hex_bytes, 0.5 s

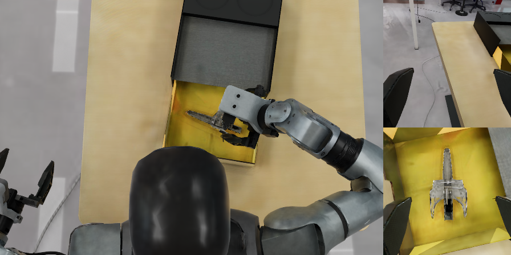R 82 923 214, -52 83 21, 38 0 93, 81. L -290 839 114, 29 26 92, 96 -8 -28, 82. Camera 1027, 0 98 20, 100 0 0

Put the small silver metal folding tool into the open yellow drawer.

82A807740800800800000800800800800800800000
